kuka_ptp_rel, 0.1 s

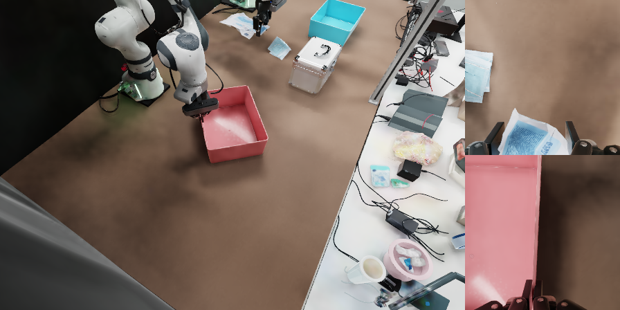R joints -1 -6 -14 -157 1 150 26, 384 -617 107, 0 4 -100, -67 -74 -3, 5. L joints -34 27 -29 -100 19 124 -68, 351 -33 185, 5 1 -100, -5 -100 -1, 65. Camera 847 -1152 867, -29 49 -82, 86 52 1

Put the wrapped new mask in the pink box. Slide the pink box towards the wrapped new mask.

R: PTP_REL {A1 0.83, A2 -0.90, A3 0.82, A4 -0.97, A5 -0.03, A6 0.01, A7 -0.76}
R: GRIP(0.3)
L: PTP_REL {A1 -0.34, A2 0.76, A3 0.53, A4 1.40, A5 -0.09, A6 -0.57, A7 -1.63}
L: GRIP(25.9)
